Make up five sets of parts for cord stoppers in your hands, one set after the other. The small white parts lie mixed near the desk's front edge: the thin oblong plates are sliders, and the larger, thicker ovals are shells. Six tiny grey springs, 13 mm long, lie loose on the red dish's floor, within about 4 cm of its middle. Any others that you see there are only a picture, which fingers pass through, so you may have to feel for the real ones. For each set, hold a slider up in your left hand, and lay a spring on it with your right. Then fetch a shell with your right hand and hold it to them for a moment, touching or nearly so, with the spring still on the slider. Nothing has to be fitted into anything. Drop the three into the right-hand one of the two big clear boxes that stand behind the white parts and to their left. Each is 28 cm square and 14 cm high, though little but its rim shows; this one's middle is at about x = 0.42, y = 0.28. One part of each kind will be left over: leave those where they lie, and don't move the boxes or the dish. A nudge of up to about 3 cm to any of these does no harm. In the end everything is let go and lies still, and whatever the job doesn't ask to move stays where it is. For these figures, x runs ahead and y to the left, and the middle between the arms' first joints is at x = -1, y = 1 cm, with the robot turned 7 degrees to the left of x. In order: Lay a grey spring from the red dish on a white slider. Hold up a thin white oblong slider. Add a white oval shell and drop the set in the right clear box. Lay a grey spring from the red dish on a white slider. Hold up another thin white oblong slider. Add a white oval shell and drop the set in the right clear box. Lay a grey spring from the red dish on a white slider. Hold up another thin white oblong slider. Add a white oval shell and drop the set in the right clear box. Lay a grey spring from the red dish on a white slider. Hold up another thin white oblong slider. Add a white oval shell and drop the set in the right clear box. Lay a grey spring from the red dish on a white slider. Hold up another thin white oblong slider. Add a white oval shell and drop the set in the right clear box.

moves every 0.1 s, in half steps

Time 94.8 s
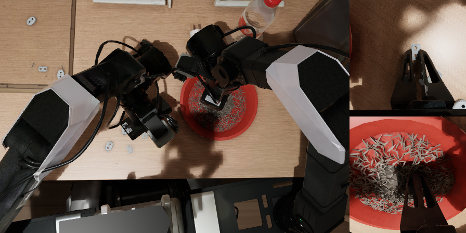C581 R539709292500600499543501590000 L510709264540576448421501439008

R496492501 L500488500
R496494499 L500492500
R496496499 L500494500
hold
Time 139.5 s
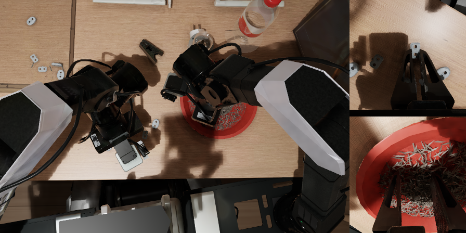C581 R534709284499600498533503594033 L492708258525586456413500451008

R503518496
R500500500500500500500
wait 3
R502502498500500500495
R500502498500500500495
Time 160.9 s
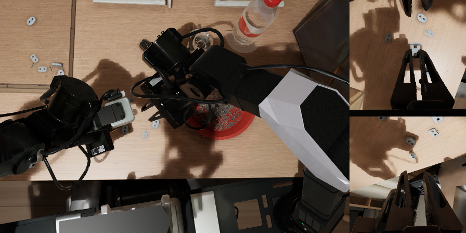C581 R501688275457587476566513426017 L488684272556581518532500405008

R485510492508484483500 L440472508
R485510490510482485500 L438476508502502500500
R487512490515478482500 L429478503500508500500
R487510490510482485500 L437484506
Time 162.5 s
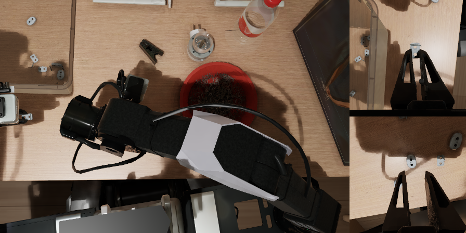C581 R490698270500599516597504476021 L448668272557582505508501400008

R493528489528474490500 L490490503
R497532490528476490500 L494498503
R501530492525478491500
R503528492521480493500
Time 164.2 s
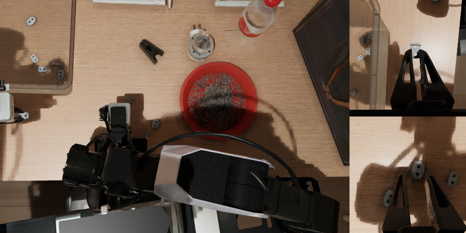C581 R488708269498589546600501503021 L447668273557582505507501400008

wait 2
R501506504
R505510507
R507512507
R507512507
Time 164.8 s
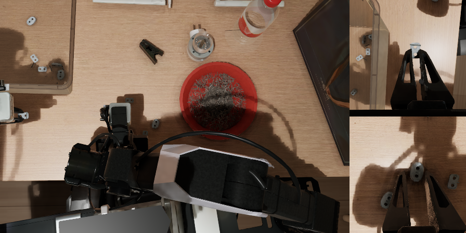C581 R489709269498588547600500504021 L447668273557582505507501400008

R503506504500500498495
R502504500500500498495
R500502500498500500491
R502502498498500500492
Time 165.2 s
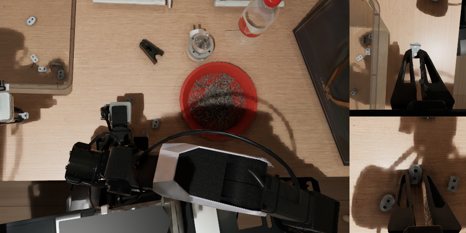C581 R489710269498588547600500504014 L447668273557582505507501400008

R502502500500500500493
R502500500500502500494
R502502500498502500495
R500502500500500500495
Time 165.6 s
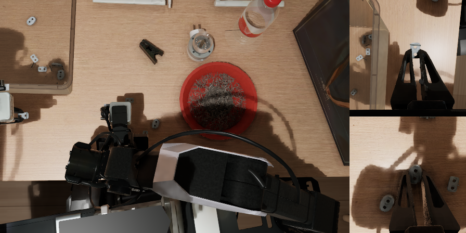C581 R489710269498588547600500504013 L447668273557582505507501400008

R502488500500500498506
R502476500
R498480500
R492486501
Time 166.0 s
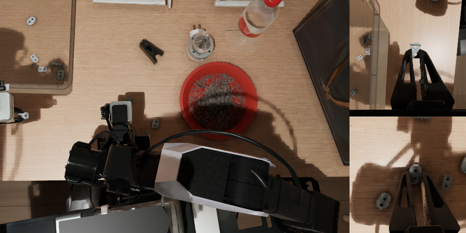C581 R490708269500589546600498504013 L447668273557582505507501400008

R494492501
R496494499
R496494499
R496494499
R498496500
hold
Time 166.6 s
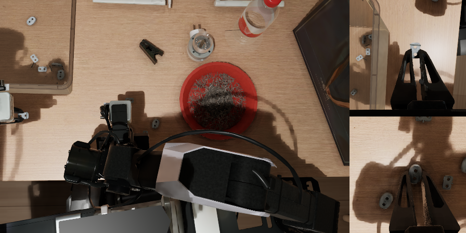C581 R490708270499588547600499504013 L447668273557582505507501400008

hold
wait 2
R500492500 L502498502
R500486500 L501498504
R498470502504492503500 L501498510
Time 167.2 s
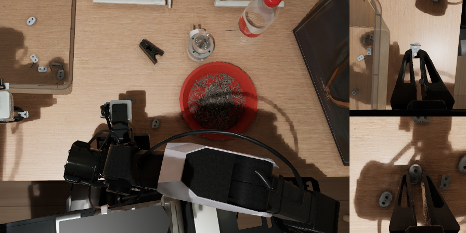C581 R490706270499588547600499504013 L447667273557582505507501400008

R496460503508482503500 L500500512
R493444505512472502500 L500500518
R491436507516466502500 L499500522
R487432510515464506500 L500502528
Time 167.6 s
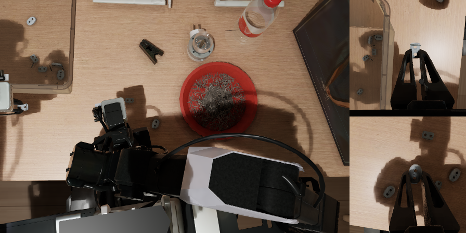C581 R488695271488584552597499525013 L447667277557582505507501400008

R484434514515464508500 L500504530
R479438519515466508500 L500504530
R477440523513466508500 L498506530
R474444529513466508500 L498506530
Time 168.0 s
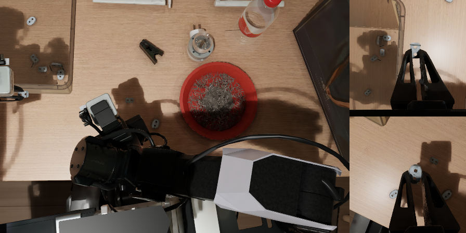C581 R483683275469577555587499550013 L447667283557582505507502400008

R471446533513466510500 L498506530
R469450534513466512500 L500506532
R467454536513466512500 L500506532
R466456540511466511500 L498506530
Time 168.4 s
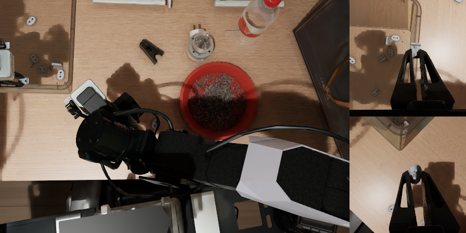C581 R476673281450570550570499571013 L447667289557582505507502400008

R464458542510466513500 L498506530
R460458545510468515500 L498506530
R457462547508468515500 L500508530
R455468549508466515500 L498508530
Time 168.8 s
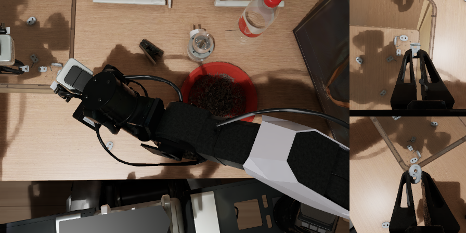C581 R469666287433563541552500585013 L446667294557582505507502400008

R453480552508466513500 L498508530
R452490554506466513500 L498508532
R450494554506468515500 L498508532
R457512551504470513500 L498512528
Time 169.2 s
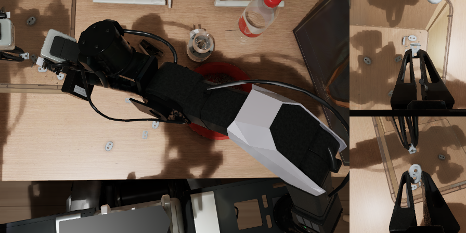C581 R457661297417551522526500597013 L446668300557582505507502400008

R464526542503474510500 L497512522
R473530535501478508500 L498510514
R483532522501484506500 L499510510
R490530515501490504500 L499508508
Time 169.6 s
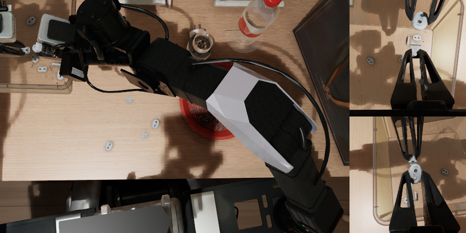C581 R453666302412546510512500599013 L446669303557582505507501400008

R493528507500492502500 L499508506
R495524507500492502500 L499506504
R495520507502492502500 L500504502
R497514506 L500504502
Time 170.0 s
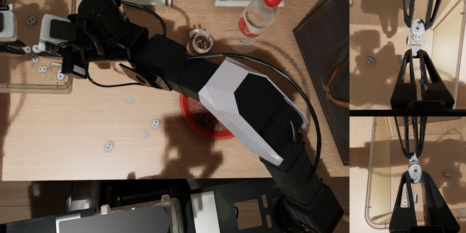C581 R452669303411545506506500600013 L446670303557582504507500400008

R497516504 L500504502
R498516502 L500504502
R500520502 L500504502
R500518500
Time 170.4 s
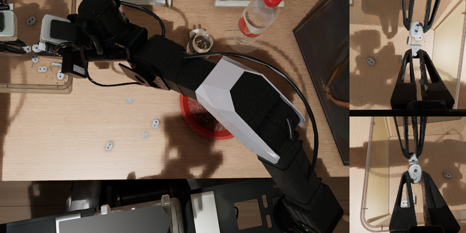C581 R451671303411544506506500600013 L446671304557582505507501400008

R502512500
R502508500
R500506500
R500506500
R500506500
R500506500
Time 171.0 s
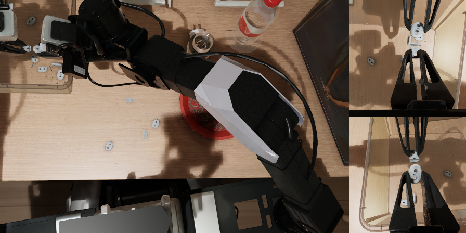C581 R452672303411545505506500600013 L446671304557582505507501400008

R500504500
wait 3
R496500501
R493500505
R493500505
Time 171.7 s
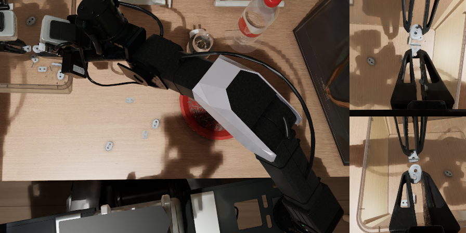C581 R451673304411545505506500600013 L446671304557582505507501400008

R496498503
hold
hold
hold
hold
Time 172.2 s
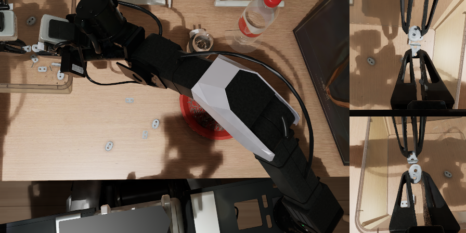C581 R451672304411545505506500600013 L446671304557582505507501400008

hold
hold
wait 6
R500500500500500502514 L500500500500500500514
R500500500500500502510 L500500500498500502514
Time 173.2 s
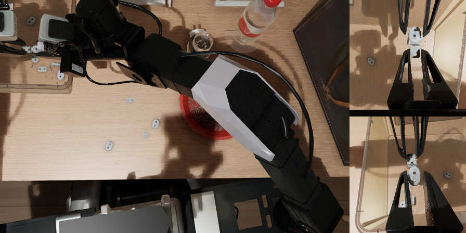C581 R450672304410544505506500600020 L446671304557582505507501400016

R502500500500500500506 L500500500500500500509
hold
hold
hold
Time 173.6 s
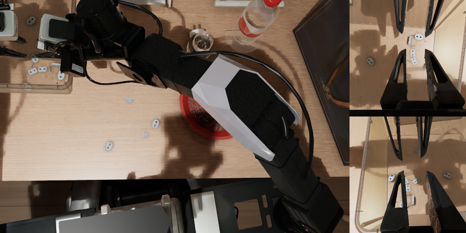C581 R450672304410544505506500600023 L446671304557582504507500400021

hold
hold
hold
hold
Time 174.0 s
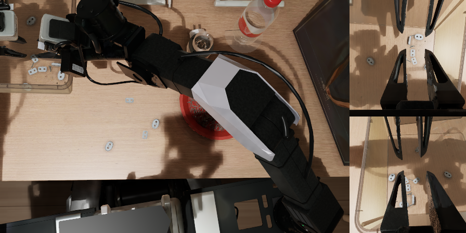C581 R451672304411544505506500600023 L446671304557582504507500400021

hold
hold
hold
hold
R510496499499506492500 L497496490500490502500
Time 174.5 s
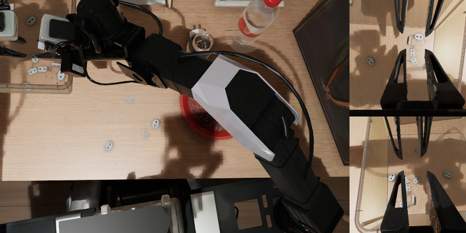C581 R451673304411545505506500600023 L446672304557582505508500400021

R523490497498512484500 L494492481499482504500
R545480494497516475500 L498478457499472504500
R564474490496520471500 L499466443501464504500
R571480483495518473500 L516466438503470504500
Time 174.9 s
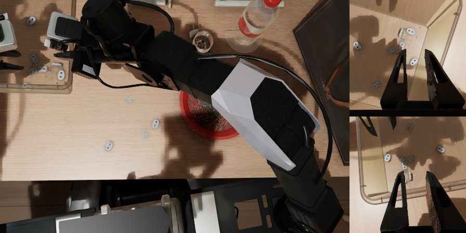C581 R461671304422560514518500598023 L444671297552584514530497405021

R571488481497514477500 L534468440507476505500
R575500482495514479500 L546474440506480503500
R552500487496508485500 L538480455504490501500
R550504486496508485508 L545488466504490501500
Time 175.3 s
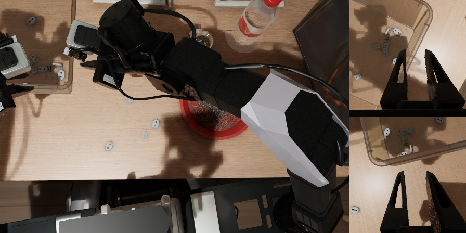C581 R473671300431570517525501597025 L450668288547585523545499411021

R562510488496514483508 L556498471504482503500
R575514484493516479505 L570504461500484502500
R552506487496510485500 L555500469500494500500
R550508488496510487505 L554504473502492500500
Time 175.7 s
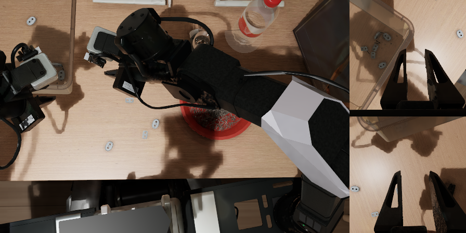C581 R484673297441579520533501594031 L459669284542586529557500418021

R560516486494512483505 L558514473500482502500
R573518481493514479500 L571518463498484502500
R550510488494510487500 L554512471500494500500
R548512488494510487505 L554518471500494500500
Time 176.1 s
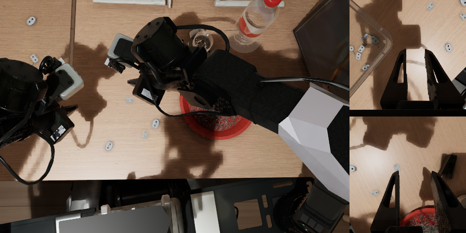C581 R495676294451585520539501592035 L468671280538587533566500425021

R560520486492512483505 L554526473498482502500
R573524479490514481500 L565532464496484503500
R550514488494510487500 L550526470496494503500
R548516488494510487505 L550530470496494501500
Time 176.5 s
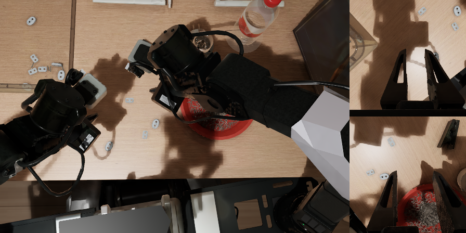C581 R507680291463591518547502588040 L476676276531587538577500436021

R556524485492514483505 L552536475498482502500
R571530481488516480500 L561544468496482503500
R548518486492510487500 L546536470496492503500
R548520488492510487500 L544538474496492503500
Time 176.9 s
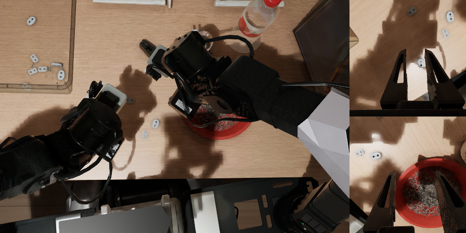C581 R517685288474596514555502584043 L484682272524589540585500447021

R556526487490512485500 L546542476496482503500
R569534483488514482500 L556548473496480503500
R546524488492510487500 L542540475496490503500
R544526490492510487500 L537546477496492503500
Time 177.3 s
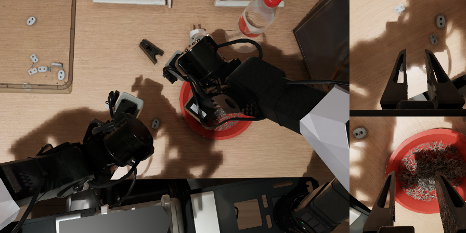C581 R528690285484598509561503579043 L491689269518589541591500459021

R552536489490512487500 L535552480497482504500
R560546486486516484500 L541556479498480502500
R544536488490512487500 L531548480496490503500
R529534492493508489500 L522544483496494503500
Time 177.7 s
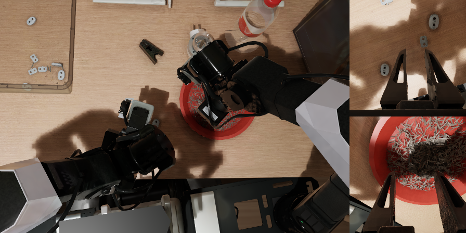C581 R537697283493600502567503574043 L497697267513590541596500471021

R523534495495506491500 L515542490497490504500
R525536495493506491500 L513538492498492502500
R521530497495504493500 L511536491498494502500
R517524496497504496500 L509528493498494502500
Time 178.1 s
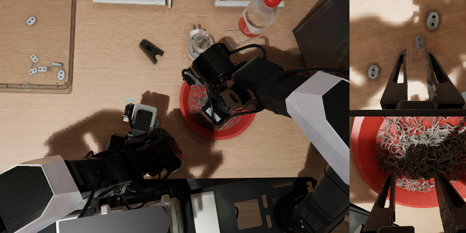C581 R540703282497600499570503571043 L499703266510591541597500477021

R512518498 L509520493
R508516499 L507516495
R504516501 L504516497
R502516498 L502516498
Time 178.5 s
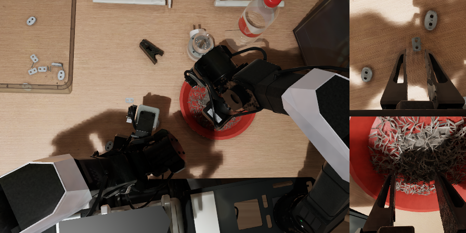C581 R542705282498600499571503570043 L500705266510591541598500478021

R504516499 L501516496
R504516501 L501516496
R502512500 L500512498
R502506500 L500508498
